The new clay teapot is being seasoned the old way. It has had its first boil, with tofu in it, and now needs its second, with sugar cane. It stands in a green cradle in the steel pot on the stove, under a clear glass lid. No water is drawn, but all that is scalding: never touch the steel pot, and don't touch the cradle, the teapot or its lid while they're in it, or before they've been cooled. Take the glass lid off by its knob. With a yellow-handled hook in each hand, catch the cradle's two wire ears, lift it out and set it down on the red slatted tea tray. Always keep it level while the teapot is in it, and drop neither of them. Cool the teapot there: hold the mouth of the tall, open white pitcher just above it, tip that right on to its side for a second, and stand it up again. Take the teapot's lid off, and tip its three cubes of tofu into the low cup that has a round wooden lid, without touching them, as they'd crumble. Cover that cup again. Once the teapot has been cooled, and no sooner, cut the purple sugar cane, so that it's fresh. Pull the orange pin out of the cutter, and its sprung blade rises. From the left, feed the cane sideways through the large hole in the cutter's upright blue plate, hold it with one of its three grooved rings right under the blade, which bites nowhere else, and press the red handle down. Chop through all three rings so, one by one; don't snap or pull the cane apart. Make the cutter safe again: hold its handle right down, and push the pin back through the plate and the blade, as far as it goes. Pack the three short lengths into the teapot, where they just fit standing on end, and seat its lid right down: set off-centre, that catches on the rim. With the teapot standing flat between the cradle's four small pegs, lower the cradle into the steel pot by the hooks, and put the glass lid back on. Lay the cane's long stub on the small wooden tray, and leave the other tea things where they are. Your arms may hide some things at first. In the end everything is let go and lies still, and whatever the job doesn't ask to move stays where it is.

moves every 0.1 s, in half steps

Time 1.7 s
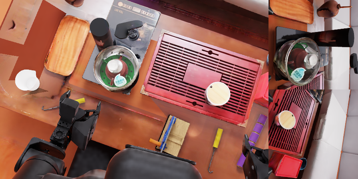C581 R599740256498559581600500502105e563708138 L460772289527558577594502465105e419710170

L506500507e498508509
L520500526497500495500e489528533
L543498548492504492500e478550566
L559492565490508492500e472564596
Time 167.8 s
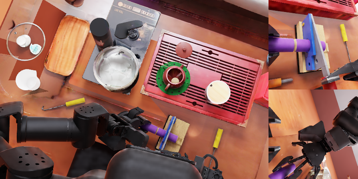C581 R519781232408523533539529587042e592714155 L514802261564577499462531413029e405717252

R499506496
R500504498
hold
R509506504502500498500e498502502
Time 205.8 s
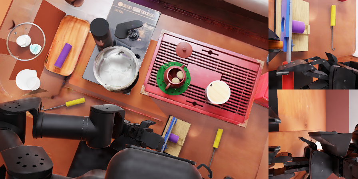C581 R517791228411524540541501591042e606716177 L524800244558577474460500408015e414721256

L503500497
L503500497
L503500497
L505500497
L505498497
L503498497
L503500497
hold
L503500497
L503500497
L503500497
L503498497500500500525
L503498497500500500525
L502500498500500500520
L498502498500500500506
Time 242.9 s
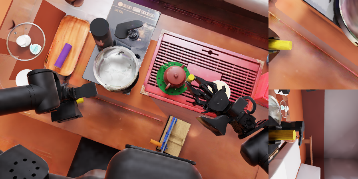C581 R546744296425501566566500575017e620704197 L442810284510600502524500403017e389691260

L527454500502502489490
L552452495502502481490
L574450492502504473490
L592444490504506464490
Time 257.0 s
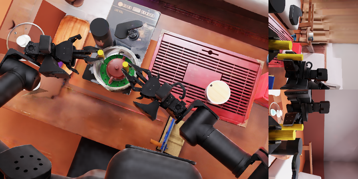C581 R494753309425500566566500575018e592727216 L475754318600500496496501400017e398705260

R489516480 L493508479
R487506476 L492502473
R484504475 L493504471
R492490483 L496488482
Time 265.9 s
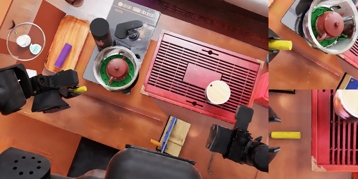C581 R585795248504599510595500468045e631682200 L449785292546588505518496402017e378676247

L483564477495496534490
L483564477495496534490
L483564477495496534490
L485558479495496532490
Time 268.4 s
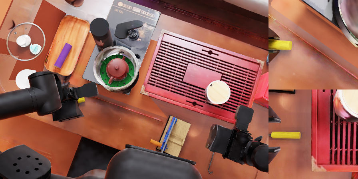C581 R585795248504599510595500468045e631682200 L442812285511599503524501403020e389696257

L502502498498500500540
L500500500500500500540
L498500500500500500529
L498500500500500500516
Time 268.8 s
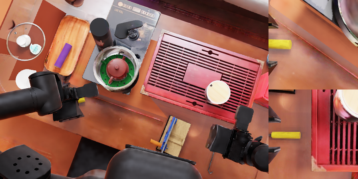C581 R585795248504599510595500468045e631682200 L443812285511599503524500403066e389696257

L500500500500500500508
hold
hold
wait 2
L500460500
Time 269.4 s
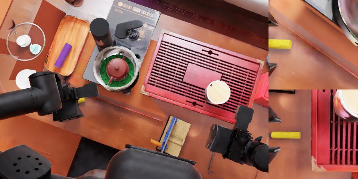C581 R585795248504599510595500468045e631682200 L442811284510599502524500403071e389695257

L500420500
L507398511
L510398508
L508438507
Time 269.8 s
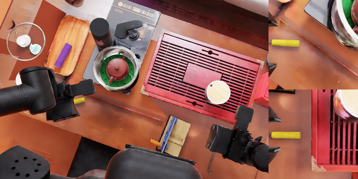C581 R585795248504599510595500468045e631682200 L442794285510599502524500403071e384686255

L508480507
L504498501
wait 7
L503500505502498500500e502502502
L510506518503492495500e502508500
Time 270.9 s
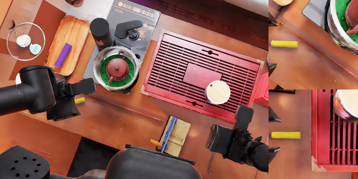C581 R585795248504599510595500468045e631682200 L443793286511599504525501403071e384686255

L520512534504486489500e503514497
L524516552506478482500e505520495
L526518570510472479500e505524493
L518518588513464477500e506528488
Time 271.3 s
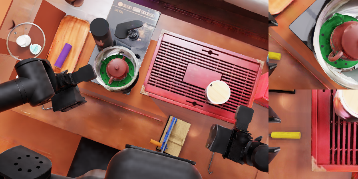C581 R585795248504599510595500468045e631682200 L450795298524596512541502409071e385690254

L508518601515456474500e506532482
L484516612517448474500e505534478
L459514618519442475500e504534472
L424512617520438477500e503534467
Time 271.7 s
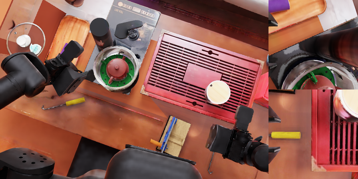C581 R585795248504599510595500468045e631682200 L447797322533587536572501431071e386697250

L391510608520434481500e502532463
L357510593521430485500e499528459
L336510572518432490500e499524459
L322510546517436494500e499520459
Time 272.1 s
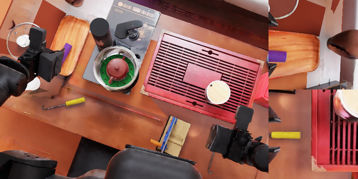C581 R585795248504599510595500468045e631682200 L419798341518577562596499473071e387702242

L324506527516442498500e498514462
L341506505511452502500e497510468
L378502494509464502500e499506476
L425502492504480501500e498504484
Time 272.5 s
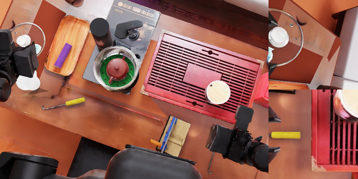C581 R585795248504599510595500468045e631682200 L391798343498571570600500503071e386705236

L470504492500492500500e501502494
L491502498
L497502497
L499502496
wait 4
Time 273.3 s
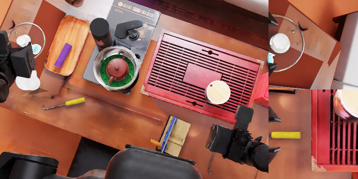C581 R585795248504599510595500468045e631682200 L389799342496571570600500505071e386705236

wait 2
L497506507e505506505
L492520518e518518518
L493534532e533530536
L497540540e539532547
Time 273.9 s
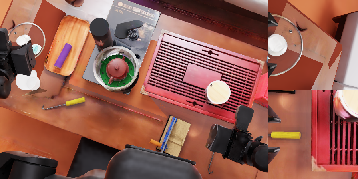C581 R585795248504599510595500468045e631682200 L387803347496571570600500505071e390708240

L501532543e540526549
L503518532e528514535
L503506516e512504516
L501502504
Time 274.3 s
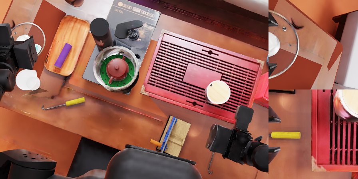C581 R585795248504599510595500468045e631682200 L387806352496571570600500506071e395711246

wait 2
L504500501
L504500501
hold
L502500502502500500460
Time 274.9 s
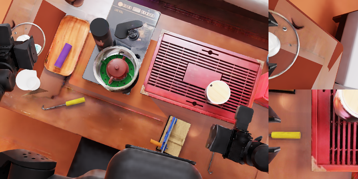C581 R585795248504599510595500468045e631682200 L387807352496571570600500506066e395711246

L502500500502500500460
L502502498500500500460
L500502498498500500460
L498502498498500500460
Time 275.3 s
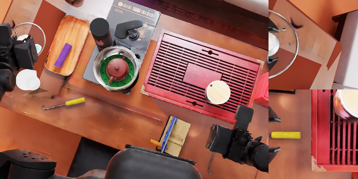C581 R585795248504599510595500468045e631682200 L388806352496571571600500505048e395712246

L498502498500500500460
L502482498
L502462498
L506424501
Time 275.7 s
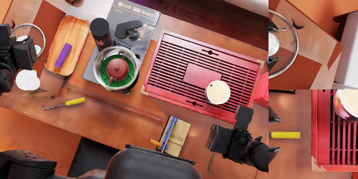C581 R585795248504599510595500468045e631682200 L388802350496572570600500506048e391708244

L513398501
L524402497502504500490
L532420489502508500490
L540438479502510500490
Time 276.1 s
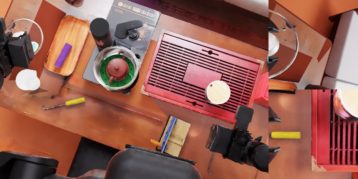C581 R585795248504599510595500468045e631682200 L391786349497571570600500504048e382696240

L545446473502512500490
L554462465502516500490
L557474461502516500490
L551484464500514500490
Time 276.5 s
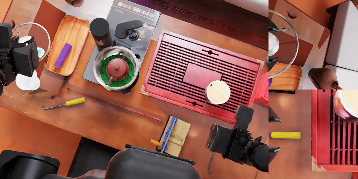C581 R585795248504599510595500468045e631682200 L402779340504571570600500494048e377683239

L552484466500516500490
L556480465502516500490
L558482458500516500490
L537490473500510500490
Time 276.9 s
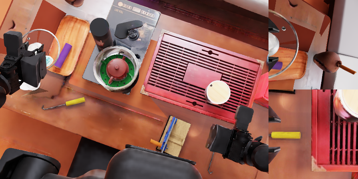C581 R585795248504599510595500468045e631682200 L412775333511571570599500483048e376672243

L537492473500512500490
L547488465500514500490
L560484456500518498490
L539492471500510498490
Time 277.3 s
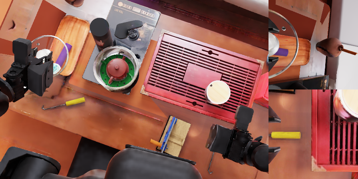C581 R585795248504599510595500468045e631682200 L421773326518571568597500474048e377665248

L537492471500510500490
L548486467502514500490
L560484456500518500490
L537490473500510500490
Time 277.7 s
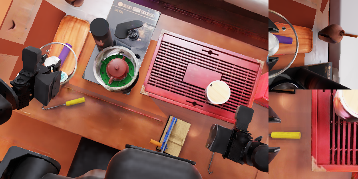C581 R585795248504599510595500468045e631682200 L430772319524571566594500465048e377662250

L539490475500510498490
L550486468502514500490
L561482460502518498490
L538488475500510498490
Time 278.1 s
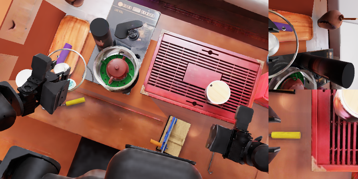C581 R585795248504599510595500468045e631682200 L439769312530571564590500457048e378661251

L541490481500510500490
L557488479502512500490
L571484478502514498490
L571486488502510498490
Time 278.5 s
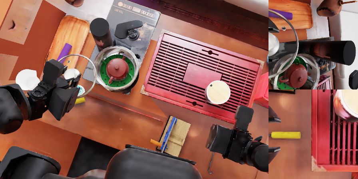C581 R585795248504599510595500468045e631682200 L450769307535572560586500450048e377666248

L576486499502508498490
L569484507503506497490
L569480524505504497490
L572482531505502497490
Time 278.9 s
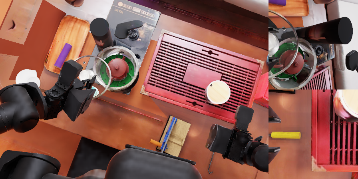C581 R585795248504599510595500468045e631682200 L461769306537572558584500446048e377685235

L574484529
L572488531
L571492533
L565492533
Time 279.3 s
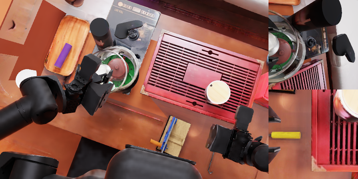C581 R585795248504599510595500468045e631682200 L477768311538572559584500446048e387705236

L542492523
L533496519
L531502520
L531502518
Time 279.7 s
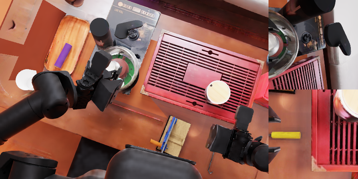C581 R585795248504599510595500468045e631682200 L484768314538571559584500446048e393712239

L515506513
L506512509
L504512507
L503504505
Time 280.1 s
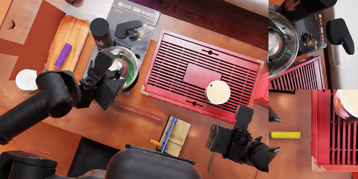C581 R585795248504599510595500468045e631682200 L486771315538571559584500446048e395715240

L503502505
L503506505
L503510503
L501510504
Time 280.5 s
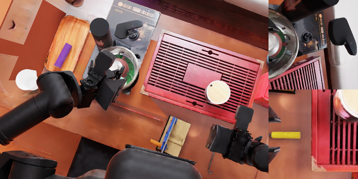C581 R585795248504599510595500468045e631682200 L486773316538571559584500446048e396715240

L501506504
hold
hold
hold
hold
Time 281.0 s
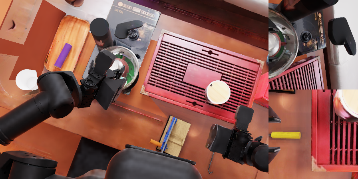C581 R585795248504599510595500468045e631682200 L486773316539570560584500446048e396715239

L500502500500502500522
L500502500500502500522
L498500500498500502519
L500496502500500500507
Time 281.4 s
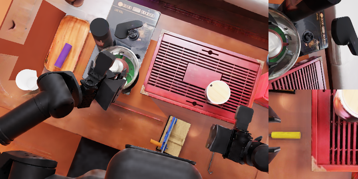C581 R585795248504599510595500468045e631682200 L486774316538571559584500446068e396715240

L503494503
hold
hold
hold
L500484500
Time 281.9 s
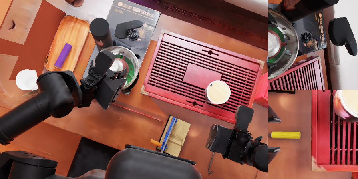C581 R585795248504599510595500468045e631682200 L486773316539571559584500446069e396715240

L500466500
L494458499
L487460499
L471466488
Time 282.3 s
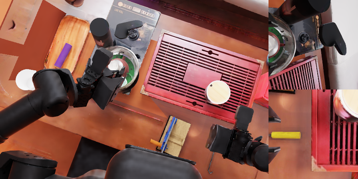C581 R585795248504599510595500468045e631682200 L484766315539571559584500445069e392711240

L458470477
L451472474
L456476475
L460480478
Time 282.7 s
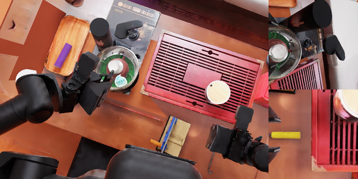C581 R585795248504599510595500468045e631682200 L475760311538571560584500446069e383699237

L469484482
L480490486
L485492489
L485492489
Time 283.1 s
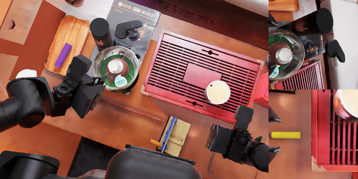C581 R585795248504599510595500468045e631682200 L470758308538571560584500446069e378690237

L486494491
L488496492
L490496494
L490496494
